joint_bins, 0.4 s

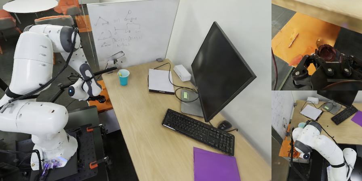R joints 69 49 -3 -126 -143 148 0, 248 428 -103, 53 33 -78, 49 -87 -4, 64. Camera 265 -341 821, 24 62 -74, 95 -31 4

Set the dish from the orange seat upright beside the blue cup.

132 74 124 93 145 139 114 72
